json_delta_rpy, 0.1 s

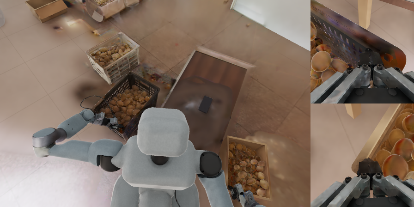R -27 -504 185, 53 25 -81, 43 -90 0, 0. L 322 278 271, 6 -76 -65, -100 -8 0, 0. Camera -171 17 1520, 50 2 -86, 7 -100 1

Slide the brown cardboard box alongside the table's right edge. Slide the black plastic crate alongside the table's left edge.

{"right": {"position": {"x": 1.0, "y": 0.7, "z": 0.0}, "rotation": {"roll": -0.2, "pitch": 0.1, "yaw": -0.2}}, "left": {"position": {"x": 1.1, "y": 1.3, "z": -0.4}, "rotation": {"roll": 0.1, "pitch": -0.1, "yaw": 0.3}}}
